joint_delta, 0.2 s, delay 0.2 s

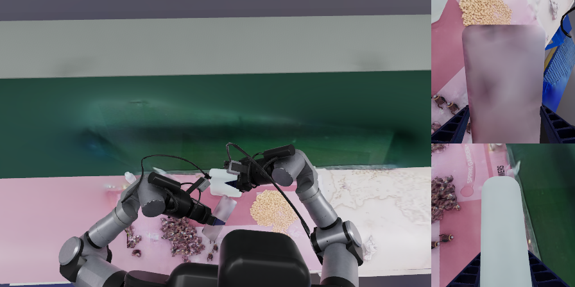R joints -52 -29 24 -94 -71 82 -131, 422 34 201, 8 70 -71, 100 -3 8, 42. L joints -24 55 -13 -129 92 77 66, 263 63 217, 0 -72 -69, -47 -61 64, 76. Camera 44 59 1234, 45 3 -89, 8 -100 1

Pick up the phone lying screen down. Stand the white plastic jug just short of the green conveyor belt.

R500501500500500499499530 L500500500500500500500479
